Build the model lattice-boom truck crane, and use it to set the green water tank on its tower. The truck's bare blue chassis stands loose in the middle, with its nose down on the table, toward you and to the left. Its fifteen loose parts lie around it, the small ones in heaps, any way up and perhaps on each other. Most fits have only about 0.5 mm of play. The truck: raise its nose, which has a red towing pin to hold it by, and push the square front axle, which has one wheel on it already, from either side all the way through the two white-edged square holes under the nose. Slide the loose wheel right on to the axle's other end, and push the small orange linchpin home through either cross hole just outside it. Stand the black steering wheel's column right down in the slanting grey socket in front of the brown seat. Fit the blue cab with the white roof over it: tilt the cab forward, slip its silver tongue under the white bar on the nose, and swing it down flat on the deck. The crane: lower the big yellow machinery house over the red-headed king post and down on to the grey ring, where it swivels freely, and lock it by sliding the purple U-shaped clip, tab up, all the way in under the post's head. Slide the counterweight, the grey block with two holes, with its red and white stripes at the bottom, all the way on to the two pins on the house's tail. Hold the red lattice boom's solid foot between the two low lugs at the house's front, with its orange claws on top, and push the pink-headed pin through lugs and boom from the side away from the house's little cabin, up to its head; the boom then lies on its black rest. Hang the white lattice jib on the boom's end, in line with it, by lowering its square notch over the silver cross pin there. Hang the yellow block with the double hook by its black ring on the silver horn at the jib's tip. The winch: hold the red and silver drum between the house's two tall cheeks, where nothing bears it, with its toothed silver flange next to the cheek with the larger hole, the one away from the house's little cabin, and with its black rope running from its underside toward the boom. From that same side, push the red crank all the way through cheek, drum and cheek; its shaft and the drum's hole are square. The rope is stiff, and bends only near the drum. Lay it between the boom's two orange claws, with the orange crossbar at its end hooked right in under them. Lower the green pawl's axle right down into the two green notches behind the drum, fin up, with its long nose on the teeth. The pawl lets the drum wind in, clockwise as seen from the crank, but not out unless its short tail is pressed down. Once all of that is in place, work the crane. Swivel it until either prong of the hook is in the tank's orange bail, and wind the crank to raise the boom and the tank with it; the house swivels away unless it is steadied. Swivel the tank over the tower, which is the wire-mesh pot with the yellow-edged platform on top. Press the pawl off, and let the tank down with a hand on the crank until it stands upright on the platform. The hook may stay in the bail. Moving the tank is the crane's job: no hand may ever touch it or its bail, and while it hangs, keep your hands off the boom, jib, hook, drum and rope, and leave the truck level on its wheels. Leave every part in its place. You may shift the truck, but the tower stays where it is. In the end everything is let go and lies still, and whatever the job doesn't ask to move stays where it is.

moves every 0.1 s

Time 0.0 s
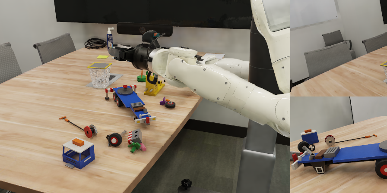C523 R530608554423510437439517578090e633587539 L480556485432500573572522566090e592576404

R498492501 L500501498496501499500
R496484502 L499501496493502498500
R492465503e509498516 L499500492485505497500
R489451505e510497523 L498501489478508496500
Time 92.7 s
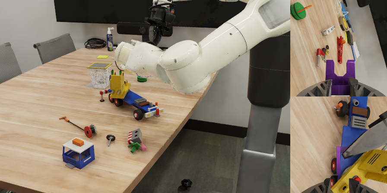C523 R509567564480591464431461439013e599510605 L507581554527528592537409517015e527552427

R505470513498503501500 L496506501494496502490e495490497
R499493510491511500500 L494512500486492506490
R493514506485519500500 L491516500481489509490
R494529504483523499500 L491515501479488510490
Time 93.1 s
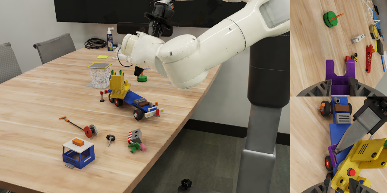C523 R508564567473586457423454456013e603510606 L503587554513546588541417538015e526548426

R494532502483523499500 L490517501478486510490
R495534501482522499540 L493517502478487510490
R495534502481522499540 L492517502478487510490
R495534503481521498540 L491517502478486510490e496500538
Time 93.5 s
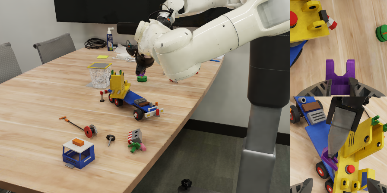C523 R504578567455571446415448502052e610519608 L496596553483575563538445575015e522545437

R494534502480520497524 L491518502477486510490e498501544
R494534503479519496511e505524499 L490518502478486510490
R494534504478518496500e503526498 L488518502478486511490
R493533503477517496500 L488518501478486511490
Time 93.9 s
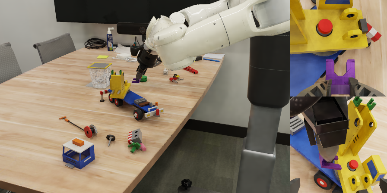C523 R500591568442555440418459540069e611528607 L492604553461587530524478595015e523545457

R493533502476516496500 L488518501478486511490
R492533502476515496500 L488514501484490508490
R493533503477514496500 L489510501491494505490
R494528502480512497500 L488505498495496502490
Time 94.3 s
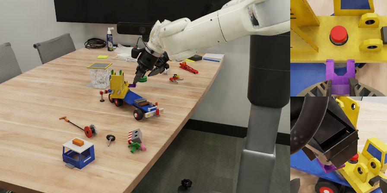C523 R497601568433539437427479565069e609536605 L488609554451587508514498599015e527543473

R495525502483511497500 L491503499e500491507
R495519502486509498500 L493501499e497490502
R496515501489507498500 L494500499
R497510501493504499500 L498500500
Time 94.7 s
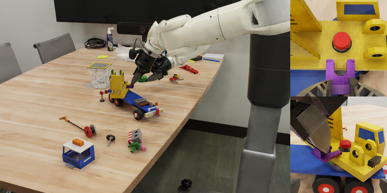C523 R495610569425527439436497577069e606544601 L485610554451587506512500599016e527541475

R499506500496502500500
R499502501
Le498495500
Le498495500
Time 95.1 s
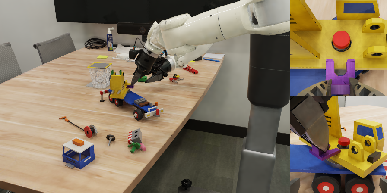C523 R495611569425526440437499578069e606545601 L485610554451587506512500599016e527540475

hold
hold
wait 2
L500503500
L500504501500501500490
